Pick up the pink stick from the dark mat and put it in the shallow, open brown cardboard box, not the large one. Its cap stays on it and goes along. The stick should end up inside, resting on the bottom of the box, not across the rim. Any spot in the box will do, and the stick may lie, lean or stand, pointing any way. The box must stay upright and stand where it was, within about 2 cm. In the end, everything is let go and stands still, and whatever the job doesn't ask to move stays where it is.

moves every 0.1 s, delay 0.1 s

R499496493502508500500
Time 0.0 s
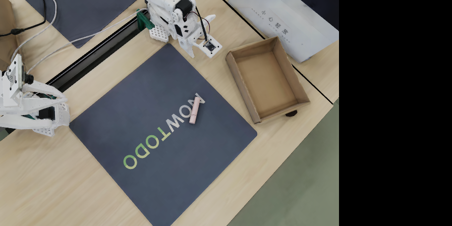C578 R530649328532591472431502428113

R498492486503515499500
R497490482503518499500
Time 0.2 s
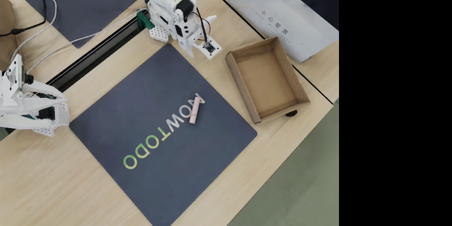C578 R530648327529592473426503432113

R496490482502518499500
R495491481502518499486
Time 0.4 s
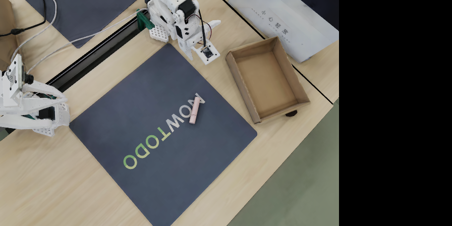C578 R529646324525593472418505443113

R495492480502519499486
R495494480503519499480
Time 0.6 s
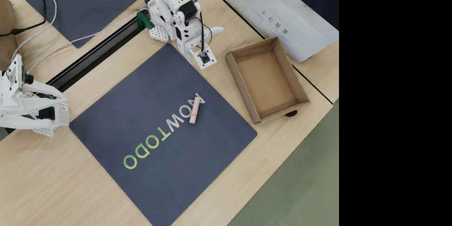C578 R528645320522593471411507455106

R494495479503518499488
R494495477503518499482
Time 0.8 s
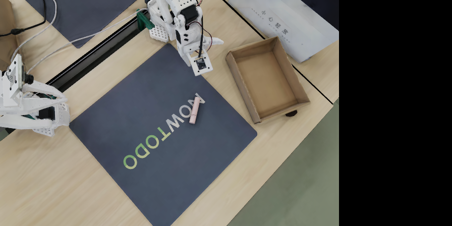C578 R527644316518594471406509468094

R494495476503518498487
R494497475503518498479
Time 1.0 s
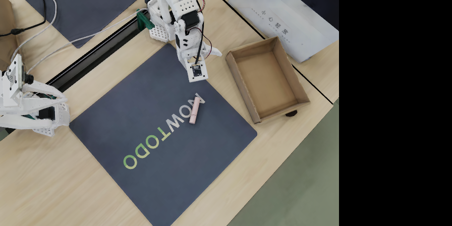C578 R526643312515595472402510482084

R494498474503518498485
R495499473503517498476
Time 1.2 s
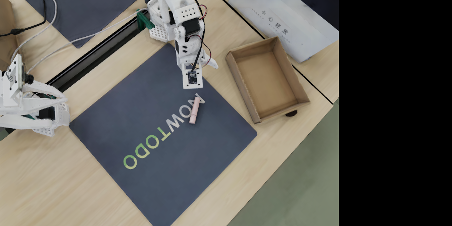C578 R525643308513595473401511492076

R497499473502515498483
R498500479501511498489
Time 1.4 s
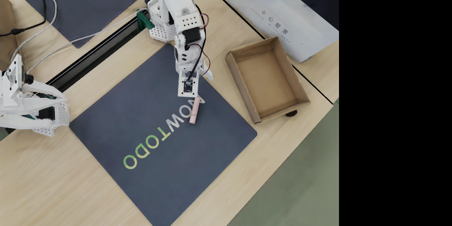C578 R524643301510596474401512508058

R500501483501507499489
R501501486501506499491
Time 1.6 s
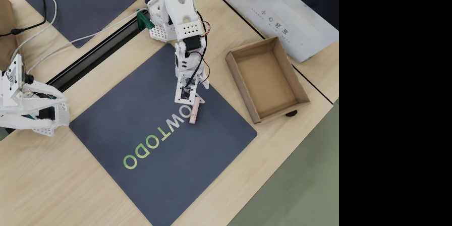C578 R524643298509596475402513516051

R502501488501505499494
R501501490501504499500
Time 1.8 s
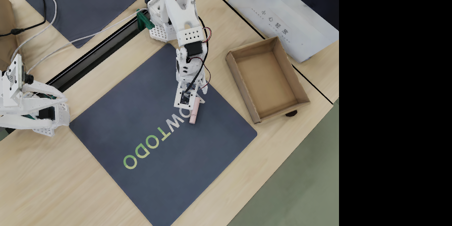C578 R525643295509596475403514520044

R501501492
R501500493500502500500
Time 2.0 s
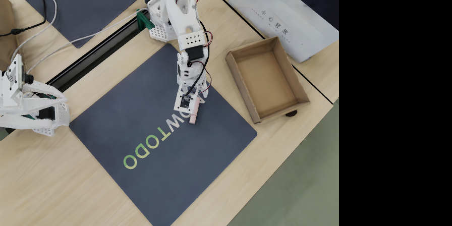C578 R525644293509597475404515522044

R500501493501503500500
R500501493501503500500
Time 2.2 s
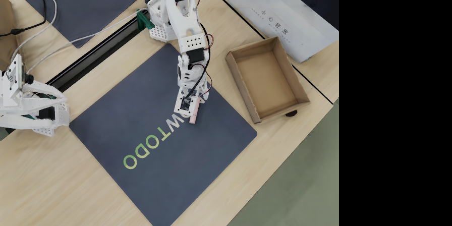C578 R526644291509597476404515524044

R500500494
R500499497
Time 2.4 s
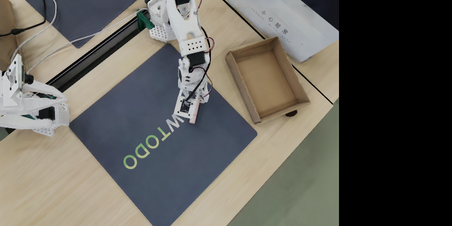C578 R526644290509597476405515526044

hold
hold
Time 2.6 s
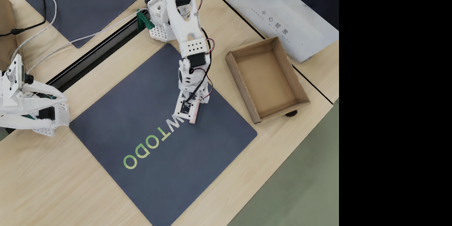C578 R526644289509597476405515526044

hold
R504501493503499501500
R508503485506498502500
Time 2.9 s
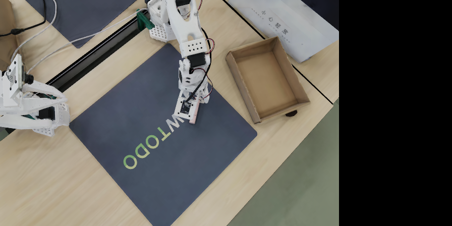C578 R526644289508597477405514526044

R510511485508498502500
R509517487507498502500
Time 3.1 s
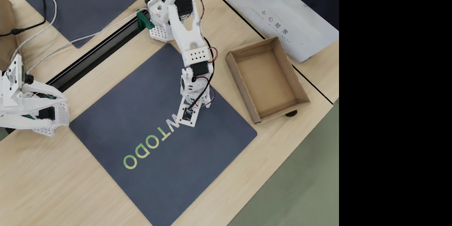C578 R527645287507598481404512527044

R506519493505498501500
R504518498
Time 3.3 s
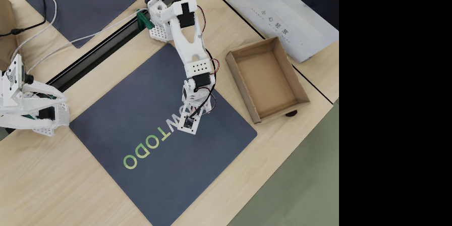C578 R528648284506599487404509527044

R503514500500499500487
R503511501500499500487
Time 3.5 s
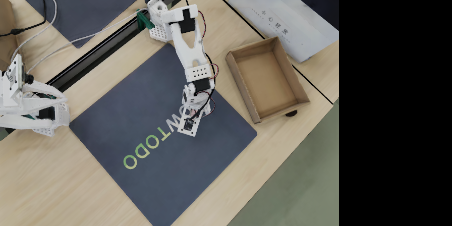C578 R529652283505599488404508528042

R502507502500498500460
R502503502500498500467
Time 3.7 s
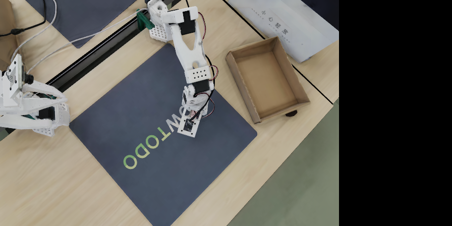C578 R529654282505599488404509528033

R503501502500498500479
R502501502500498500484
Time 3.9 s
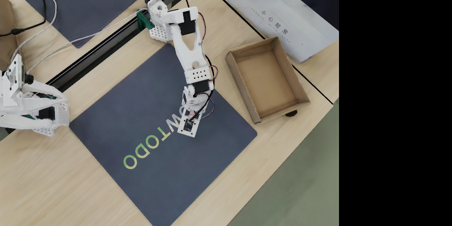C578 R529654283506599488404509528016

R502501502500498500484
R502501502500499500484
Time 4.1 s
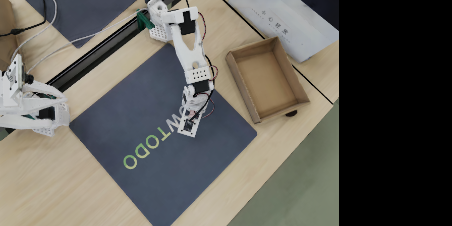C578 R529654283506599488404509528016

R503488502499498500490
R504475501497498499490
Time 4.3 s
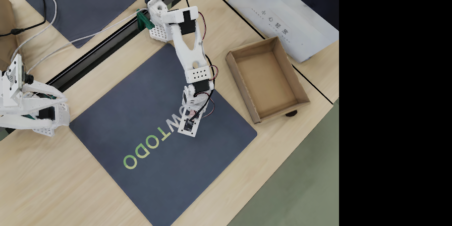C578 R529654283506599488404509527016

R511464504494495498490
R518460505490492497490
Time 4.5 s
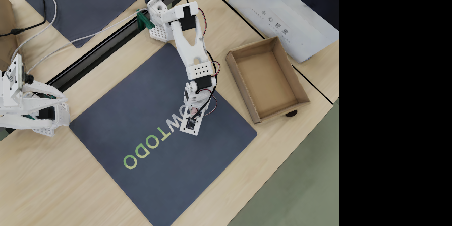C578 R530649284507599486404510525016

R512474504493494497490
R503492502
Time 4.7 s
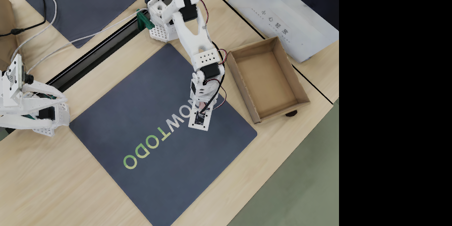C578 R534641284510597479403514519016

hold
hold
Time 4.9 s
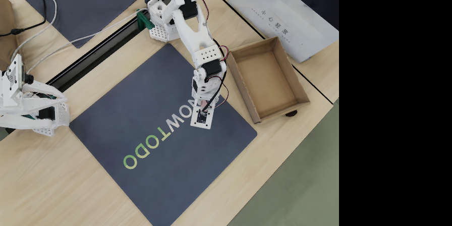C578 R534640284511597479403515518016

hold
R512496508500494500490
R525494516500488500490
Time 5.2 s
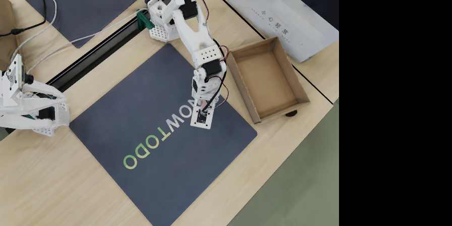C578 R535640285511597479403514517016

R520495512499490500490
R519495512499490500490
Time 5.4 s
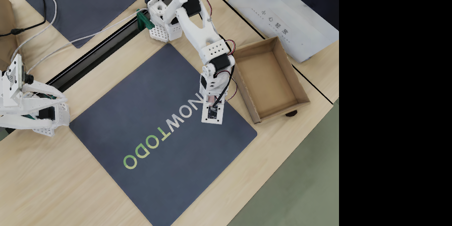C578 R540639288513597480401515509016

R526494515499488499490
R527494515499487499490
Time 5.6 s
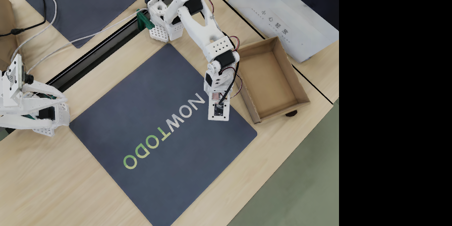C578 R542639290513597481401514505016

R526493514498487499490
R530492515498486498490
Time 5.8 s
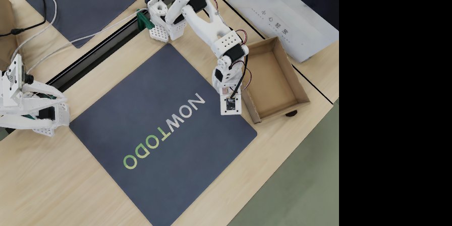C578 R549638294516597482401515492016

R528494515499487499490
R528496515499488499490
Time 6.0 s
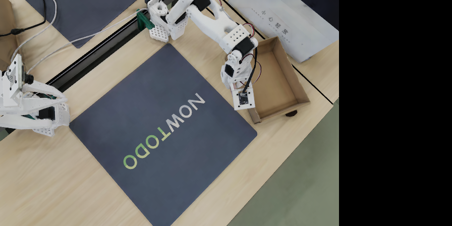C578 R555636298518597483403515483016

R531496516498487498490
R530496516499487498490
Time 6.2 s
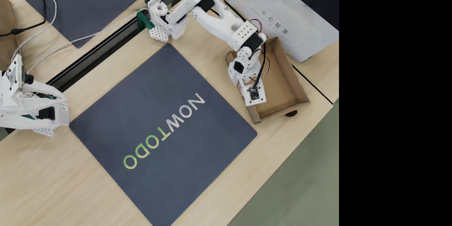C578 R561636301520597485405516474016

R530499516498488497490
R532502517497488496490
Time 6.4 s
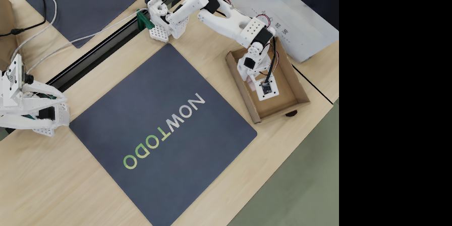C578 R565636304521597486407516467016

R533503518497488496490
R529511515497490496490
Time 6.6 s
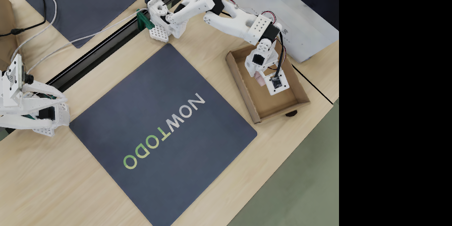C578 R573637309525596487412517457016

R525519514498491496490
R520519510498493496490
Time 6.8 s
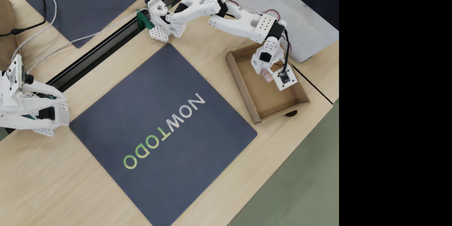C578 R578640312528595488415518451016

R513522506499496499490
R509525503
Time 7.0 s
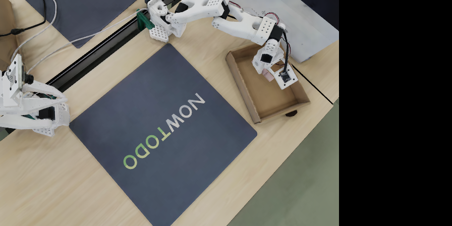C578 R581645314528595489417519447016

R506523502500499500490
R502519501
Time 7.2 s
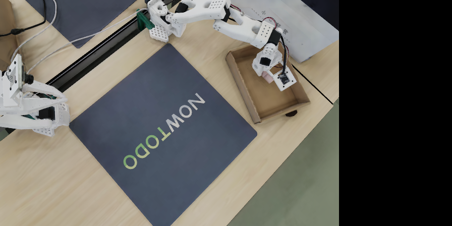C578 R583649314529595489418519446016

R501510499500500501521
R502502500500500500521
